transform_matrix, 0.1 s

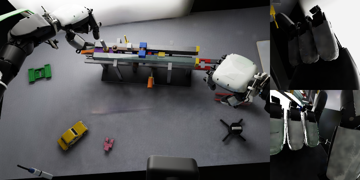R 344 -139 167, -45 54 -72, -73 -68 -6, 29, tips 48 101 69, 50 47 74, 23 76 8, 36 74 -7, 49 74 -22. L 493 252 194, -27 -75 -61, 94 -33 -1, 18, tips 27 -101 63, 26 -57 65, 13 -81 2, 28 -79 -10, 44 -78 -23. Camera 142 22 852, 28 12 -95, 7 -99 -11
right matrix: 0.519 -0.728 -0.448 0.344 -0.496 -0.683 0.536 -0.139 -0.696 -0.056 -0.715 0.167; gripper: 0.029; thumb: 0.048 0.101 0.069; index: 0.050 0.047 0.074; middle: 0.023 0.076 0.008; ring: 0.036 0.074 -0.007; little: 0.049 0.074 -0.022
left matrix: 0.193 0.943 -0.270 0.493 0.576 -0.332 -0.747 0.252 -0.794 -0.012 -0.608 0.194; gripper: 0.018; thumb: 0.027 -0.101 0.063; index: 0.026 -0.057 0.065; middle: 0.013 -0.081 0.002; ring: 0.028 -0.079 -0.010; little: 0.044 -0.078 -0.023

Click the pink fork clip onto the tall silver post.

right matrix: 0.519 -0.727 -0.449 0.344 -0.495 -0.684 0.536 -0.139 -0.697 -0.056 -0.715 0.167; gripper: 0.035; thumb: 0.048 0.100 0.069
left matrix: 0.189 0.945 -0.265 0.494 0.569 -0.326 -0.755 0.255 -0.801 -0.008 -0.599 0.198; gripper: 0.024; index: 0.026 -0.058 0.065
